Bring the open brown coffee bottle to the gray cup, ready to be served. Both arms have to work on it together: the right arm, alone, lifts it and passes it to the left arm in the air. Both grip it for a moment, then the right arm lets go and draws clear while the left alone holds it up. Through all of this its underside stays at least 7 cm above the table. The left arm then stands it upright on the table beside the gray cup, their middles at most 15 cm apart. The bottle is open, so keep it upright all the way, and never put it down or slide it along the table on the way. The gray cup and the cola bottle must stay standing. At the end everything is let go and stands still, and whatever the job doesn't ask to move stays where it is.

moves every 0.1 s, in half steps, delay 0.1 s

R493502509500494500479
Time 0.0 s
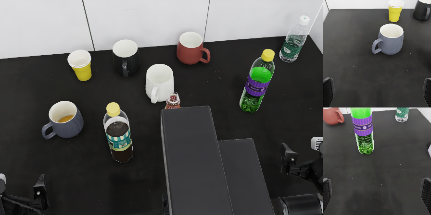C555 R581661336500549587600504498099 L424663318492552585599499510100

R486506516500488500479
R465510536502476498488
R448512554504466499500
R458506545504472499500
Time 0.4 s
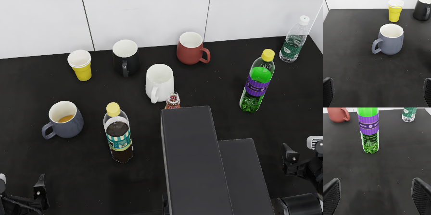C555 R578663339493549587600504506079 L424663318492552585599499510100

R451506546506472499500
R445508549508470497500
R447510547508472497500
R439510548508470499500
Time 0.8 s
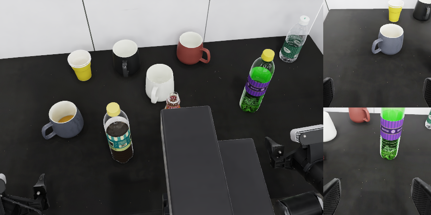C555 R570666346479547586598503522078 L424663318492552585599499510100

R433510549510470501500
R431510549510470501500
R425508546512472502500
R423508544512472504500
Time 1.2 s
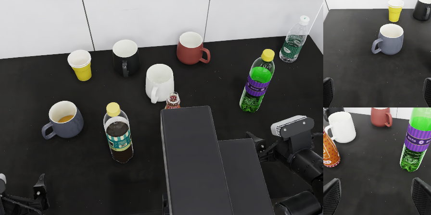C555 R559669353465545582593503538078 L424663318492552585599499510100

R421510544512474504500
R418510541514474504500
R416510539513476506500
R417508535513476506500
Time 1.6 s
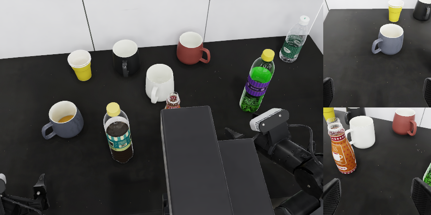C555 R547672359452541577586503552078 L424663318492552585599499510100

R415508533513478508500
R419508529513480508500
R428508525513484508500
R443504520511488506500
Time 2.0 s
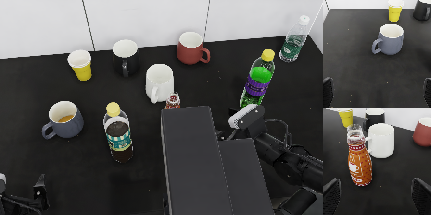C555 R533675364441536573578503562078 L424663318492552585599499510100

R453502516512490504500
R460502515510492503500
R464500513510492503500
R470498512508494503500
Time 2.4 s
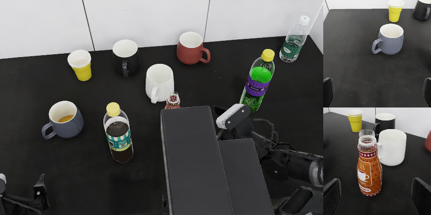C555 R526676366437532571575502566078 L424663318492552585599499510100

R474496511508494503500
R475496509506494503500
R473492508507494505500
R473492508507494505500
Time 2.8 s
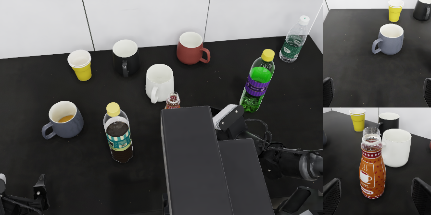C555 R523678367436532570574501568078 L424663318492552585599499510100

R477492507506496503500
R483490506506496503500
R487490506
R491490507
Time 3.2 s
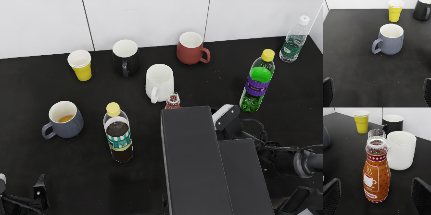C555 R521679367434530569572501569078 L424663318492552585599499510100

R491490505
R491490505
R491492505
R493492505
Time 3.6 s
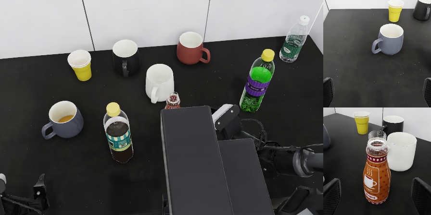C555 R521678368434530569572501569078 L424663318492552585599499510100

R496496501
hold
hold
hold
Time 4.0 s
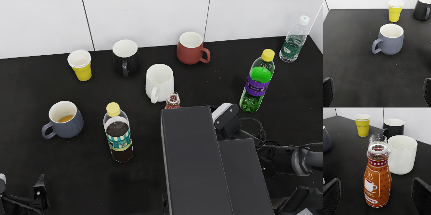C555 R520677368433528569572500570078 L424663318492552585599499510100

R495502509
R487502518
R469506536500502500500
R459510547
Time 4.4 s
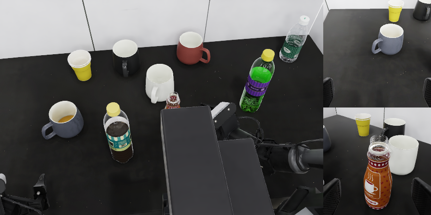C555 R518678370433529568571500570078 L424663318492552585599499510100

R469508538
R473508535
R473510533
R473510533
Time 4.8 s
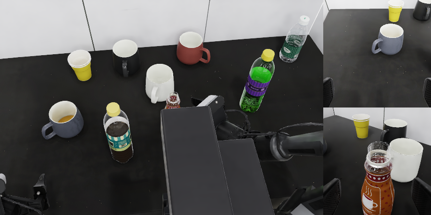C555 R512680376433529568572500570078 L424663318492552585599499510100

R478508527
R483506522
R485504518
R488504516
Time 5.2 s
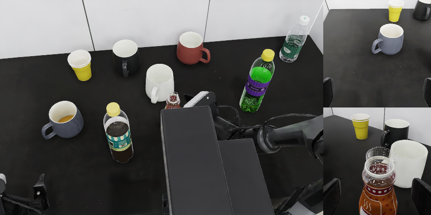C555 R508682380433529568572500570078 L424663318492552585599499510100

R490504517
R490504515
R490502515
R492502513
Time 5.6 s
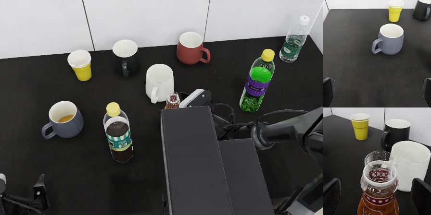C555 R506683382433529568572500570078 L424663318492552585599499510100

R497500508
R499500504
hold
hold
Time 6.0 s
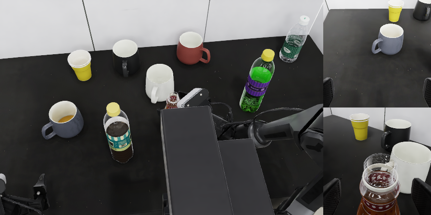C555 R505683383433529569572500570078 L424663318492552585599499510100

R502498502
R502498502
hold
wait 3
R500498500500500500460 L500500500500500500488
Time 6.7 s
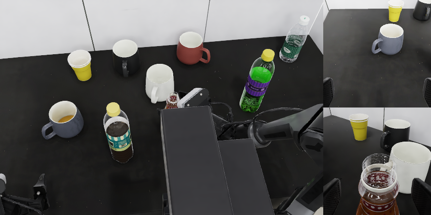C555 R505683384434529569572501569078 L424663318492552585599499510100

R500498500500500500460 L500500500500500500488
R500498500500500500460 L500500500500500500494
R500500500498500500460
R500500500498500500464
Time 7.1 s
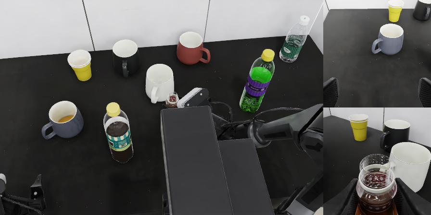C555 R505683384434529569572500569038 L424663318492552585599499510089

R500500500498500500464
R500500500498500500464
R500490498 L505492505500506500500
R500480498 L511486510498510500500
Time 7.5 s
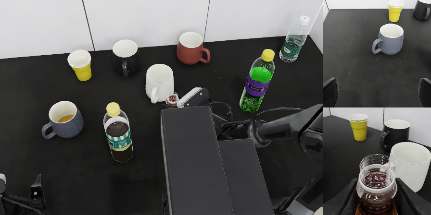C555 R505683384434529569572500569038 L424663318492552585600499510089

R501452496 L524466519498522500500
R496422497 L534448529498532500500
R493398493505496505490 L540438532500536500500
R487388488507494507490 L540440534502534500500
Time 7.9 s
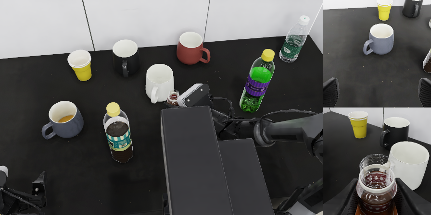C555 R506679383435534568572501569038 L427660320502555583600499498089

R486388484507492505490 L538442531504530501500
R481394477505490505490 L540444532504528501500
R479396473505490505490 L542442532504528499500
R480394469505488505490 L546442532504528499500
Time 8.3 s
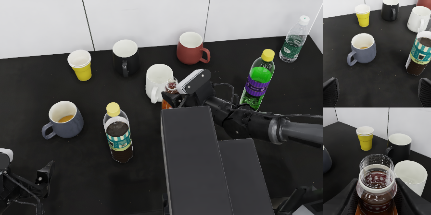C555 R504664380432533566570502572038 L433653324516556581598500481089

R485420478505492505490 L533456523504520499500
R482408469505490505490 L545446528506524499500
R475390458507486505490 L560434534506530499500
R469366445507482507490 L581418541506538497500
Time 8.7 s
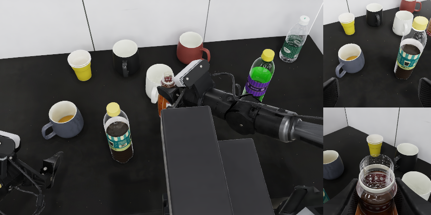C555 R501653376428534561565502576038 L440646328526556579595500468089

R466352439507480507490 L593412541507540495500
R464354439507480507490 L600412540509538495500
R464360439505480505490 L600414538509536493500
R458364440505478505490 L596416539511528493500
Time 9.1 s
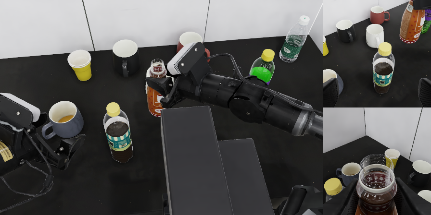C555 R494633366421532553556501583038 L454634334545554571585500447089

R452368439503478505490 L598418536509528493500
R450396451503480505490 L597424527509526493500
R453422459503482505490 L587432526509522493500
R469456476501490504490 L556452518507512493500
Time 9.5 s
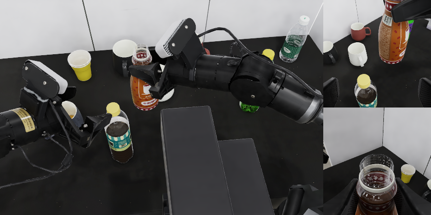C555 R486614357416531544546501589038 L469622339556551565575500434089

R482474487504494503490 L529470512505506495500
R493482495 L511482506
R498482500503500505490 L508486503
R498478500503500506490 L508488503
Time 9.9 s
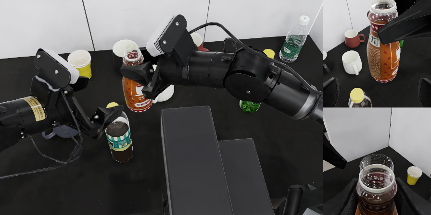C555 R483613355415533540543502590038 L473619340559550563573501432089

R498478500505500507490 L508488503
R498480502505500507490 L506490503
R498486502 L504492503
R500488502 L502496500
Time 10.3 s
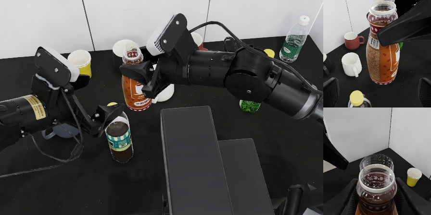C555 R483611355414531540543501590038 L474618341560549564573500431089

R500492502
R500496500
hold
hold
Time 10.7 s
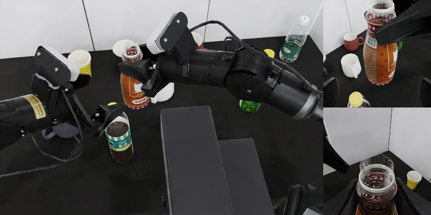C555 R483610355414529541543501590038 L474618341560548564573500431089

hold
hold
L507504509
L514508516500502500500
L530518532500508500500
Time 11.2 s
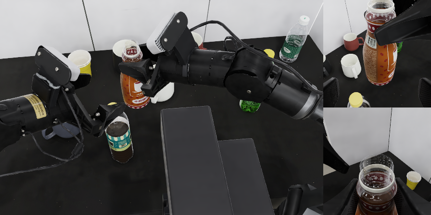C555 R483610355414529541543501590038 L475618341560548564573500431089

L541528542500512500500
L534526531500510500500
L533528527498508502500
L531530526498508502500
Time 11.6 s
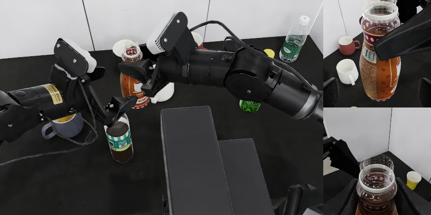C555 R483610355414529541543501590038 L481621347563548561569500428089

L529528526498508502500
L523524521500508500500
L520524517498506502500
L516522512
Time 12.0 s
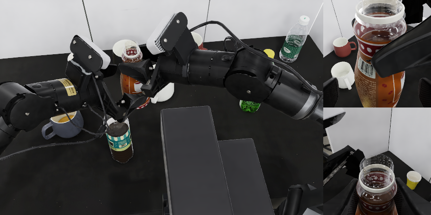C555 R483610355414529541543501590038 L485624352566548558566500425089

L515520510498504502500
L513518510
L513518508498504500500
L513518508
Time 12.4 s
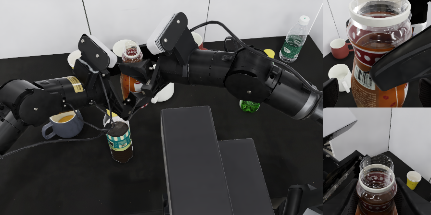C555 R483610355414529541543501590038 L488625354567548557565501424089

L511518508498504502500
L506516503
L502512500
L500510498
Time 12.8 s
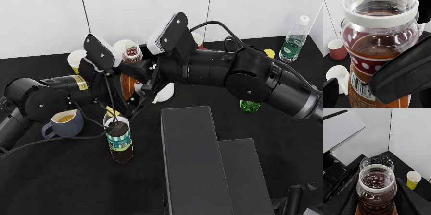C555 R483610355414529541543501590038 L489626355568548556563501423089

L500510498
L500510498
L500510498
L500506498
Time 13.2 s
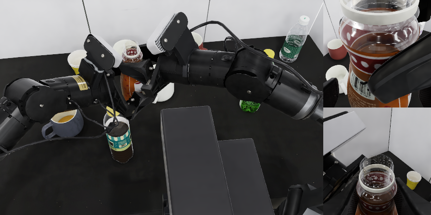C555 R483610355414529541543501590038 L489627355568549555563501422089

hold
hold
L500500500500500500460
L500502500500500500460
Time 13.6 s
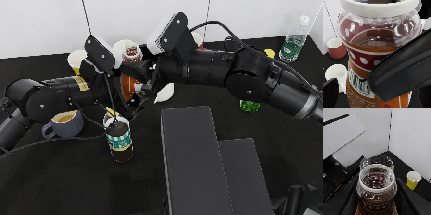C555 R483610355414529541543501590038 L489627355568549555563500422082

L500502500500500500460
L500500500500500500460
L500500500500500500460
L500500500500500500460
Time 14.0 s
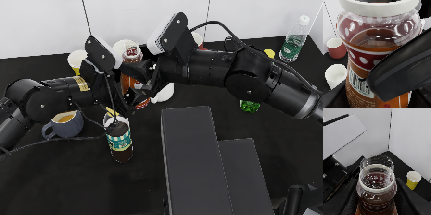C555 R483610355414529541543501590038 L489628355568549555563500422057

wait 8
R500498500500500500520
R500498502500500500520
R500498500500500500517
R500512502 L498490500
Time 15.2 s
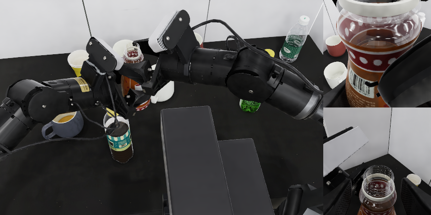C555 R483608355413526541543501590055 L490629355567551554563500422057

R498520502495500493500 L498484500
R498520502495500493500 L498484500
R498518502497500494500 L498484500
R515514492497500494500 L498486500
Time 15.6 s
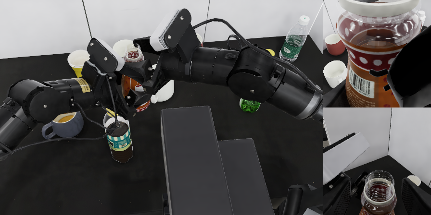C555 R483607355413526541543501590056 L490630355567551554563500422057

R530508484 L498486500
R554498473 L500488500
R571484467 L500490500
R580478462 L500494500
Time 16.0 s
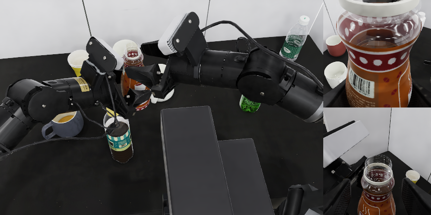C555 R489608352413529541543501590056 L489629355567550554563500422057

R556486473
R550488476
R543490478
R543488478
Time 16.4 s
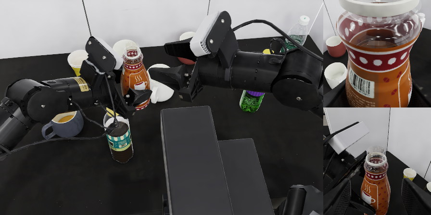C555 R498604348413528541543501590056 L489628355567550554563500422057

R539486479
R535486483
R528486486
R524486489
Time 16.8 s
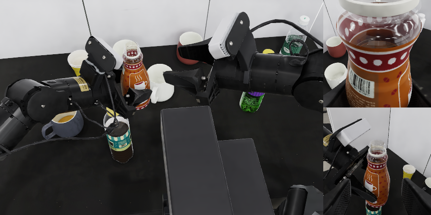C555 R504602345413529541543501590056 L489628355567550555563500422057

R521486491
R519488493
R519486493
R519486493
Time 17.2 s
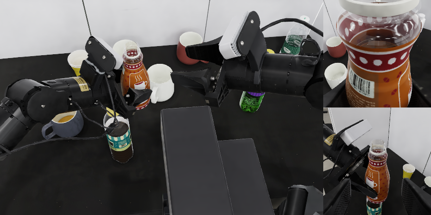C555 R507600343413529540543501590056 L489628355567550555563500422057

R517490494
R512492498
R508496499
R504496501
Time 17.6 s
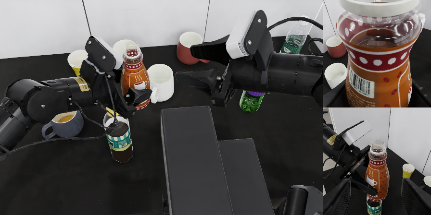C555 R509599342413529540543501590056 L489628355567550555563500422057

R504496499
R504496501
R504496501
R504496501
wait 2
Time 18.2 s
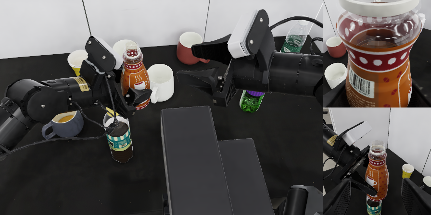C555 R509599342413529541543501590056 L489628355567550555563500422057

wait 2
L491500493
L480500487500498500490
L458504470500494500490
L441514456496490501490
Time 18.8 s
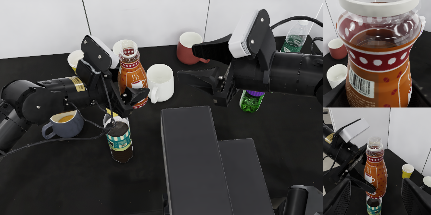C555 R509599342413529541543501590056 L487626354568548556564501423057

L445522458494490503490
L441534460493486505490
L435544461493482505490
L427552458493478505490
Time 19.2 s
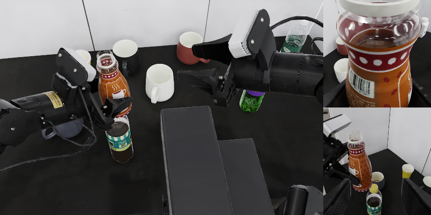C555 R509599342413529541543501590056 L478626347565546561568501427057

L445542470493482505490
L448552481493480505490
L445566487493478505490
L437578487493474505490
